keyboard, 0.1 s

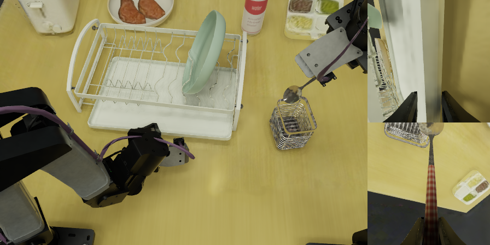R 264 433 369, 14 93 34, -49 -23 84, 13. L -98 679 355, 16 50 85, -5 86 -50, 22. Camera 708, -3 87 49, 100 4 0

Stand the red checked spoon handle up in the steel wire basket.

R> d2 x13 L> w1 x1
